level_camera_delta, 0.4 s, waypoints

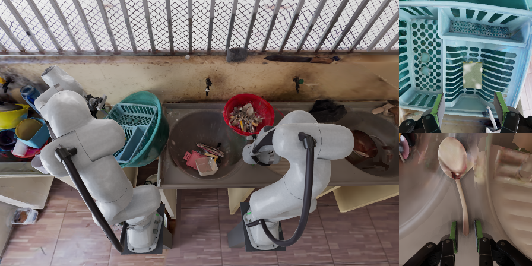R 355 1203 512, 1 100 -5, 97 0 24, 28. L -493 955 644, 34 94 -6, -15 -1 -99, 76. Camera 1217, 1 86 51, 100 -2 0

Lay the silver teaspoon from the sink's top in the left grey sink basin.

R499498499500500500497 L500500501500500500499
